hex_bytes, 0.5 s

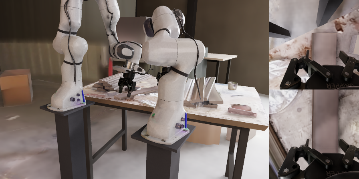R 215 410 1524, -24 95 -20, -65 0 76, 88. L -65 405 1291, -23 96 -18, -64 -1 77, 88. Camera 425, 0 27 96, 100 -1 0

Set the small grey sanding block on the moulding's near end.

82A80378B8008008000007D591256F800800800000
